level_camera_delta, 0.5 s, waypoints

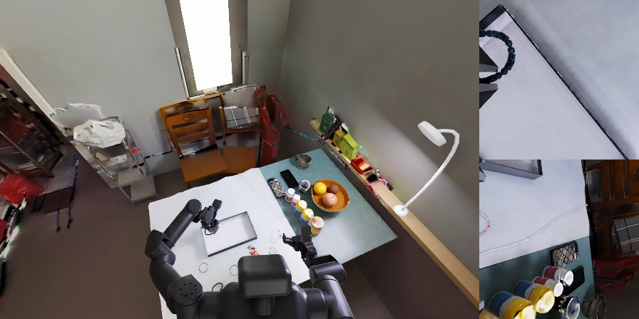R 256 1113 437, -17 57 80, 98 3 18, 107. L -187 1240 494, 0 100 1, 94 0 -33, 13. Camera 1316, -2 77 64, 100 2 0

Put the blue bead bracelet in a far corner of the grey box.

L503559503499500500487
